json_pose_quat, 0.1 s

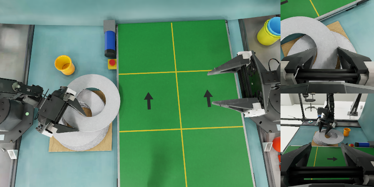R -7 -183 273, -3 99 -12, 100 3 2, 67. L -43 200 77, -32 -63 -71, -90 45 0, 47. Camera -160 -4 769, 28 0 -96, -4 -100 -1
{"right": {"position": [-0.007, -0.183, 0.273], "rotation": [0.471, -0.518, -0.541, -0.466], "gripper": 0.067}, "left": {"position": [-0.043, 0.200, 0.077], "rotation": [0.326, 0.487, -0.785, 0.199], "gripper": 0.047}}

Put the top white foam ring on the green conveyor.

{"left": {"position": [-0.027, 0.163, 0.082], "rotation": [0.322, 0.507, -0.769, 0.218], "gripper": 0.037}}
